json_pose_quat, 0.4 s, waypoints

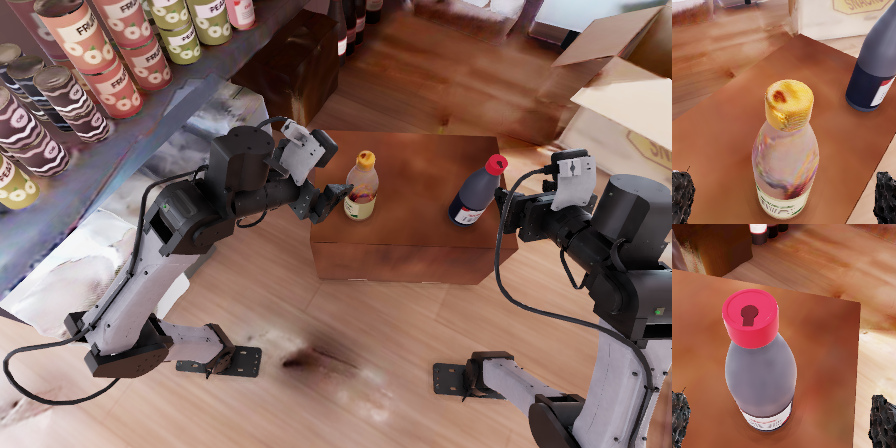R 242 -258 472, 85 24 -47, 27 -96 0, 83. L 249 59 475, 61 -69 -39, -76 -65 -2, 83. Camera -120 29 975, 48 3 -88, 8 -100 1
{"right": {"position": [0.242, -0.258, 0.472], "rotation": [0.071, -0.849, -0.114, -0.511], "gripper": 0.083}, "left": {"position": [0.249, 0.059, 0.475], "rotation": [0.221, 0.757, -0.353, 0.504], "gripper": 0.083}}

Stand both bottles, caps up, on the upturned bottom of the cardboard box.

{"right": {"position": [0.239, -0.249, 0.495], "rotation": [0.089, -0.820, -0.141, -0.548], "gripper": 0.084}, "left": {"position": [0.250, 0.057, 0.479], "rotation": [0.221, 0.750, -0.353, 0.513], "gripper": 0.084}}
